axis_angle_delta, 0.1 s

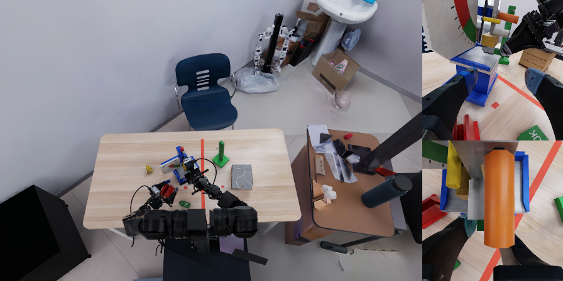R 334 68 127, 56 32 -77, 48 -88 -2, 14. L 269 157 133, 70 -71 10, -72 -68 15, 60. Camera -178 -35 1368, 50 -1 -87, -3 -100 0

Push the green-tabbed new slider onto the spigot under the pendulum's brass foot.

right position: 0.0 0.2 0.0; rotation: 0.03 -0.70 -0.71 0.2; gripper: 0.0
left position: 0.0 0.0 0.0; rotation: -0.95 -0.29 0.08 0.1; gripper: 6.0
